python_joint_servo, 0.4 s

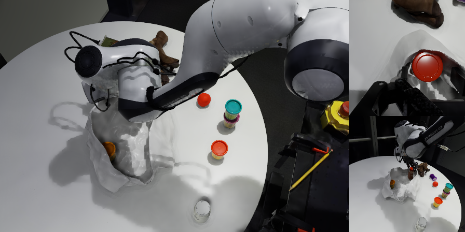R joints 0 54 3 -79 -35 126 -65, 712 -58 114, -3 -42 -91, -100 2 2, 59. Camera 391 425 972, 18 -46 -87, -93 -37 0
arm.servo_j([-0.005, 0.938, 0.055, -1.380, -0.607, 2.196, -1.131])
arm.gripper.move(0.059)

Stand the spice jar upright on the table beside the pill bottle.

arm.servo_j([-0.008, 0.961, 0.051, -1.366, -0.612, 2.220, -1.130])
